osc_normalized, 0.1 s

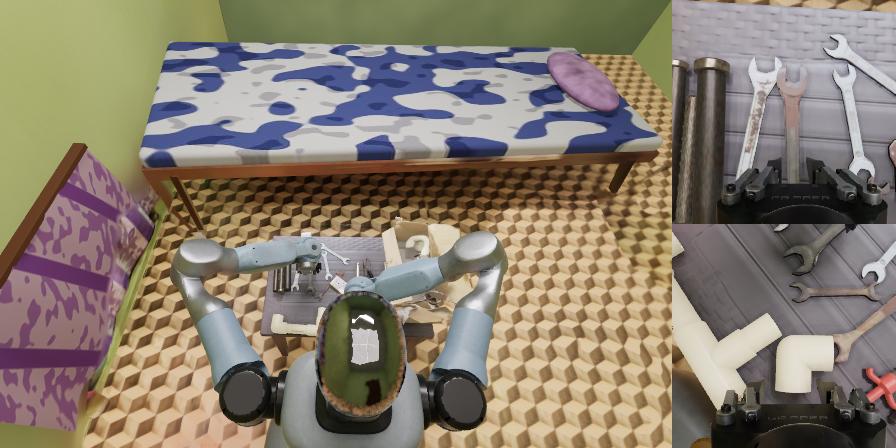R 346 21 35, 13 19 -97, 81 -59 0, 54. L 515 139 21, 22 2 -97, 8 -100 0, 26. Camera -116 40 1278, 57 0 -82, 2 -100 1

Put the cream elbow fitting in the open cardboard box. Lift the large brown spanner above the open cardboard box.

[0.003, 0.004, -0.013, 0.000, 0.000, 0.000, 0.05, 0.005, -0.002, -0.008, 0.000, 0.000, 0.000, 0.58]
